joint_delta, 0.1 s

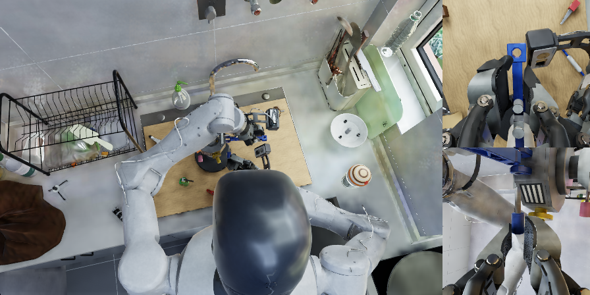R joints -54 -48 14 -101 58 -43 10, 368 30 197, 48 76 44, -1 50 -86, 12. L joints -167 75 150 -83 15 -31 -80, 441 -63 206, 2 -51 -86, -100 -2 -1, 10. Camera 50 48 1243, 32 1 -95, 1 -100 -1

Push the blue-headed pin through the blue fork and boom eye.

R500500500500500500500488 L501495498495497499499490
